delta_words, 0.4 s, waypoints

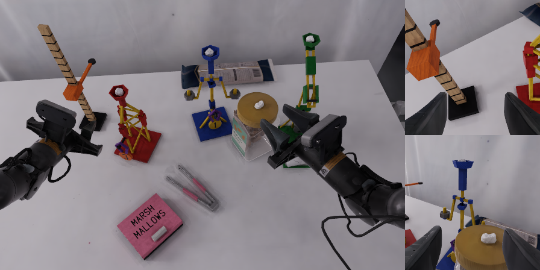R 127 497 388, -59 2 81, 81 0 59, 54. L -304 566 446, 15 41 90, 91 31 -29, 47. Camera 707, -3 82 58, 100 4 0

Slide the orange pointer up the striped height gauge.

R right 0 open 1 L left 48 up 13 away 45 tipaway 11 ccw 5 tipright 21 open 1
